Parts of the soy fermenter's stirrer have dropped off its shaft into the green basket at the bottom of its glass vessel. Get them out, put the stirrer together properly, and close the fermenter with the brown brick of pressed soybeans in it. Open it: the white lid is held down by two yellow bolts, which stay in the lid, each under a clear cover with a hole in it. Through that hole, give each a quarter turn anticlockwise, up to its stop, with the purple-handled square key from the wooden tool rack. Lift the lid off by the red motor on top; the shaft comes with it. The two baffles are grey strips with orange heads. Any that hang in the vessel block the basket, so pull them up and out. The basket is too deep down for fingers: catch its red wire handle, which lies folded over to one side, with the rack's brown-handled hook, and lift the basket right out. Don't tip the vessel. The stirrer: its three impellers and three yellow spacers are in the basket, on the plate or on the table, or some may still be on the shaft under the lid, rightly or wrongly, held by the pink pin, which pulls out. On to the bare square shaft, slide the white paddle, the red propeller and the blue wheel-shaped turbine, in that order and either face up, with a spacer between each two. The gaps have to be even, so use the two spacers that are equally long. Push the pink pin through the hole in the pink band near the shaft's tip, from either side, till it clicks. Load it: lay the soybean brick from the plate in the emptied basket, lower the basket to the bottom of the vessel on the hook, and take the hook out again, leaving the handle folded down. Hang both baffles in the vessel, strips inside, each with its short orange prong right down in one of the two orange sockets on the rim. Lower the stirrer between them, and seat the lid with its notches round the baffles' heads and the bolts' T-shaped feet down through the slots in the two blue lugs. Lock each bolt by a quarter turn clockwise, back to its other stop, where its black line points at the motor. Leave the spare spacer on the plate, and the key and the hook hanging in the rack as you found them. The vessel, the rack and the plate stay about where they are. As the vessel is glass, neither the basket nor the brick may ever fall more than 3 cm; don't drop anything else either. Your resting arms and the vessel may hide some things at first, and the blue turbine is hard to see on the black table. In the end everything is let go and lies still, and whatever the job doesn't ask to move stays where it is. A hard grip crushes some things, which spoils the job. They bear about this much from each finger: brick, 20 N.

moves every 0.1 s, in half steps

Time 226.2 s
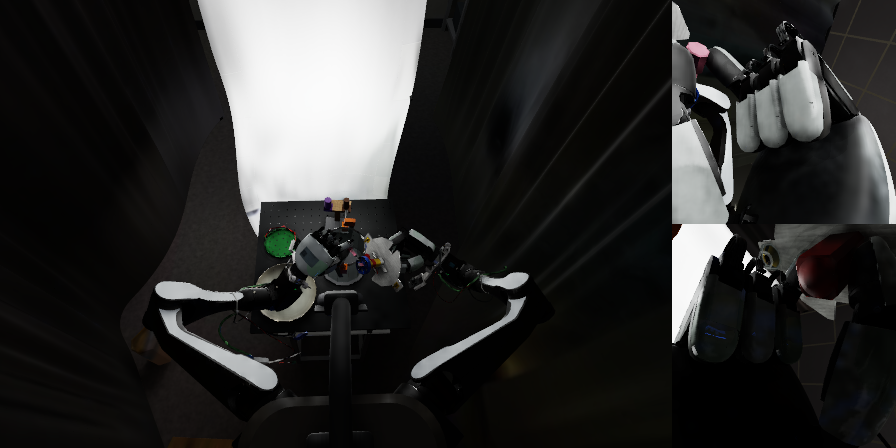C557 R539735373422454457546504411026 L511722377594532511529407521010

L503500495
L505500493
L503500492
L503500492
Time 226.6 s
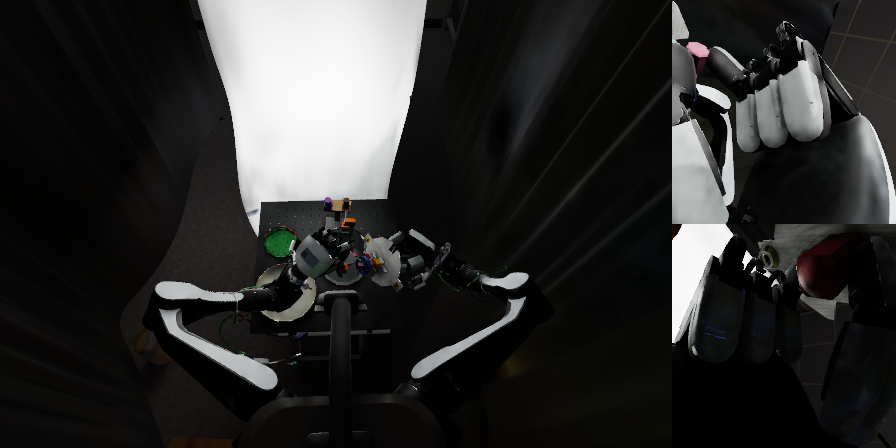C557 R539735373422454457546504411026 L511722376594532512529407521010

L505500493
L505500493
L503500495
L502500496
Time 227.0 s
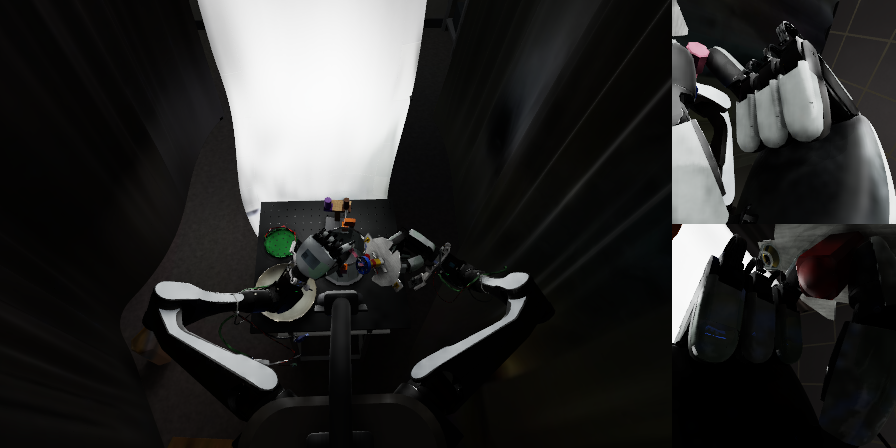C557 R539735373422454457546504411026 L512722376594532512529407521010

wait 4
L497502505
L495500510
L492500512
L492500515
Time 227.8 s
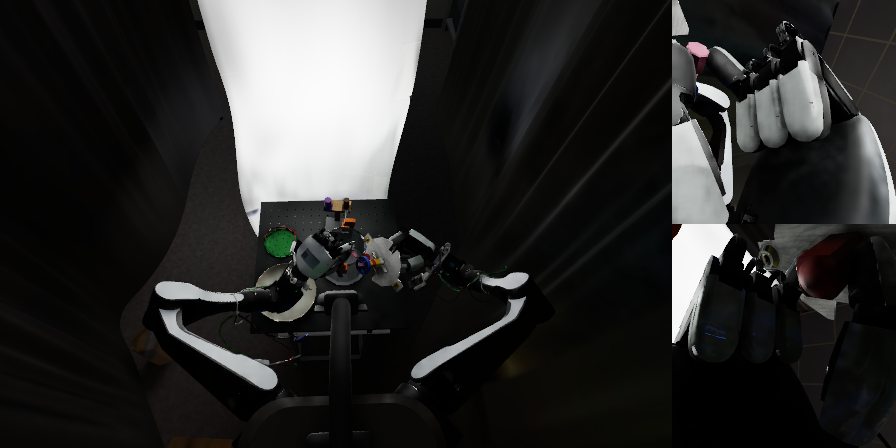C557 R539735373422454457546504411026 L511722376594531511529407522010

L494500511
L497500505
hold
hold
L497500500502500499494
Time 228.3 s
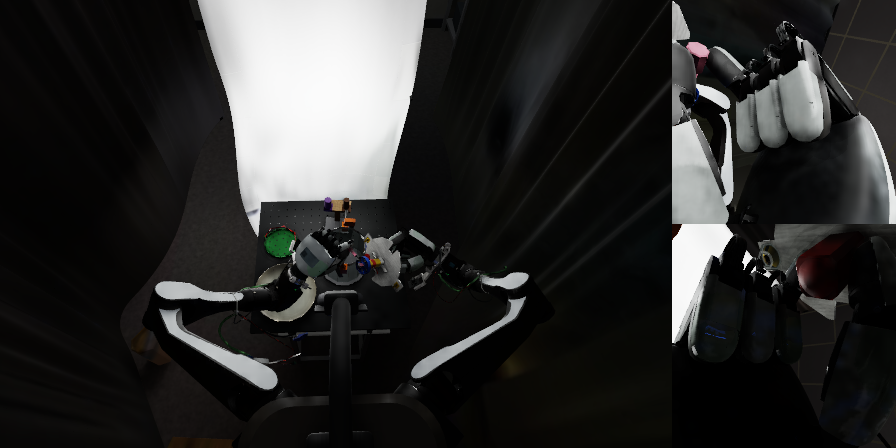C557 R539735373422454457546504411026 L511722377594531511529407522010

L496502495
L495504494502502499494
L496506493
L497504497
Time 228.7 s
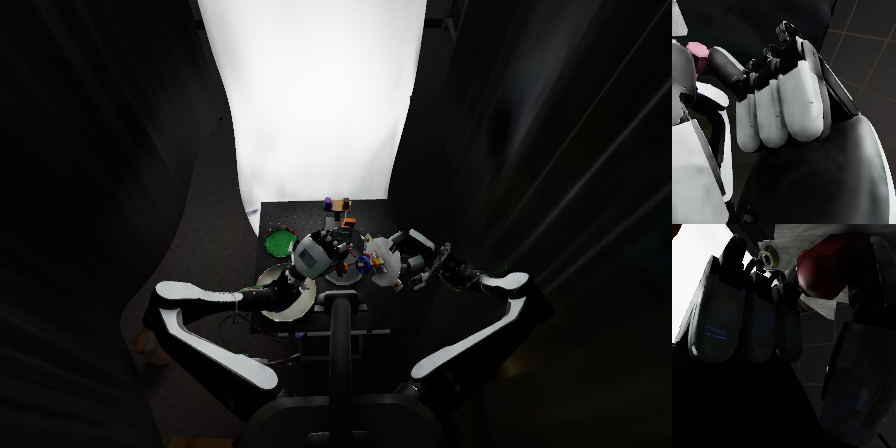C557 R539735373422454457546504411026 L510722376595530511528406521010

hold
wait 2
L499504498502500499494
L500506497
L502506499
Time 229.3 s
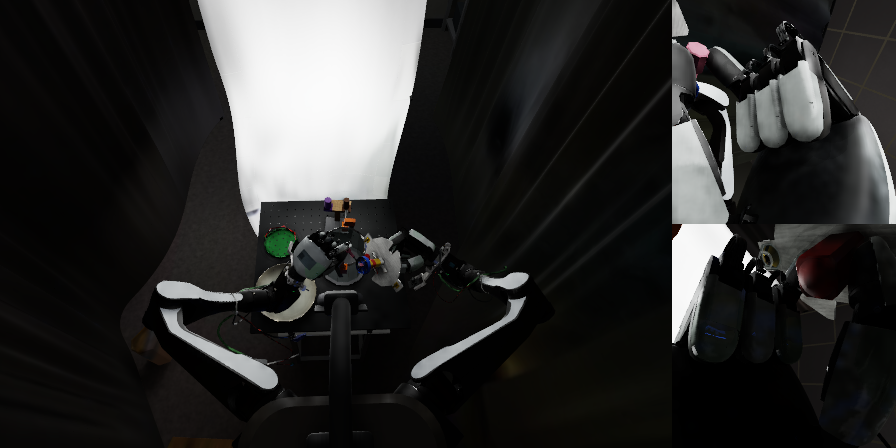C557 R539735373422454457546504411026 L510723376595530511527406520010

L503502497
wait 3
L502500499
L503500497
L503500495
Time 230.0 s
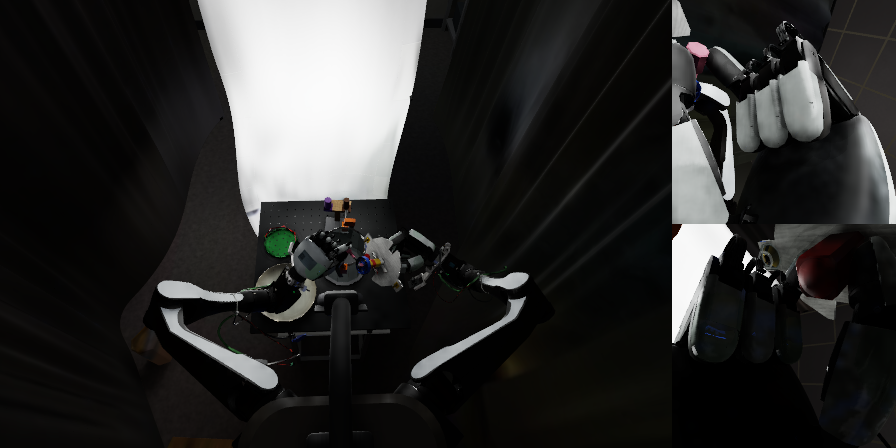C557 R539735373422454457546504411026 L510723376595530512527406520010

L503500495
L505502493
L505500493
L505500490
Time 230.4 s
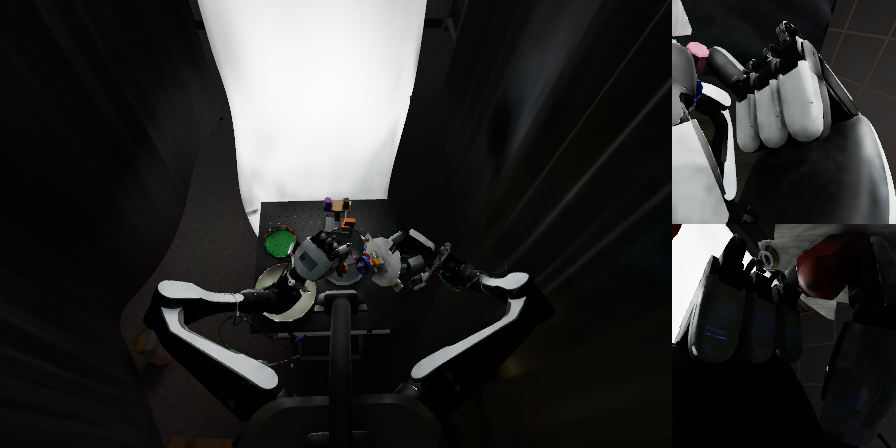C557 R539735373422454457546504411026 L510723375595530512528406520010

L505500490
L505500493
L505500493
L503502495
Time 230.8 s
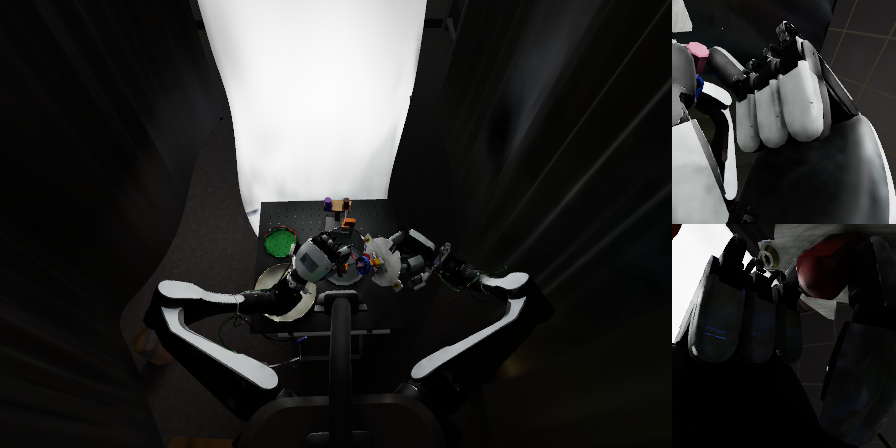C557 R539735373422454457546504411026 L511723374595530512528406520010

L502500496
hold
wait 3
L503500497
L503500495
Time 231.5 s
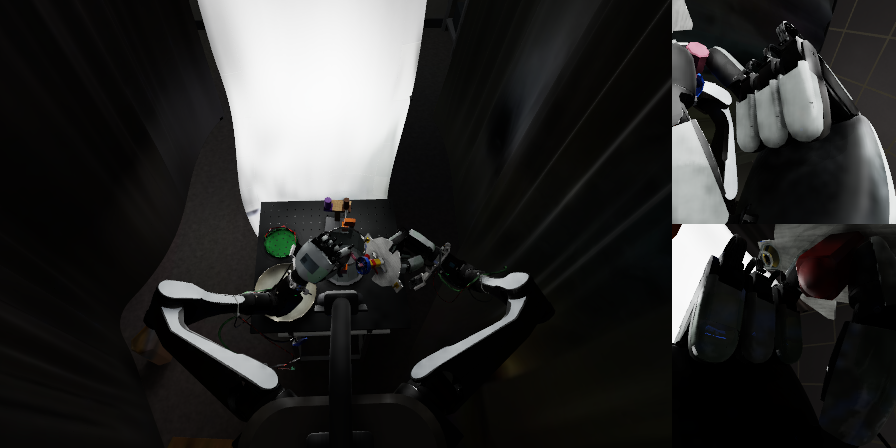C557 R539735373422454457546505411026 L511723374595530512528406520010

L503500495
L503500497
hold
hold
L498500504
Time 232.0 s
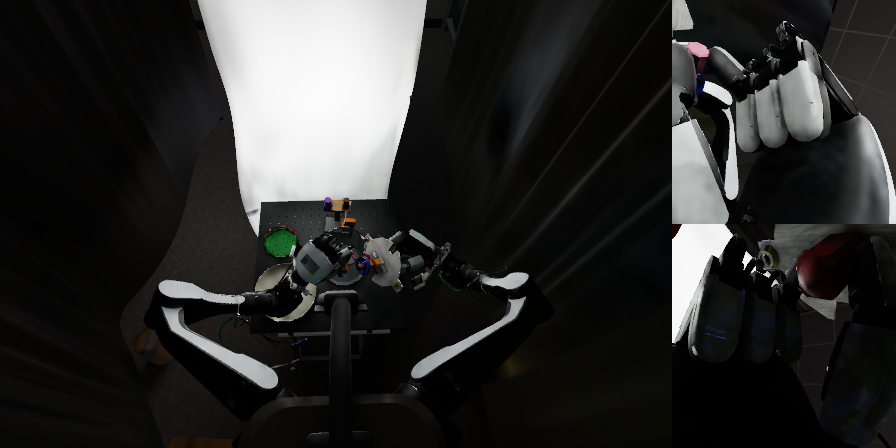C557 R539735373422454457546505412026 L511723373595530512528406520010

L495500510
L492500512
L491500514
L494500511
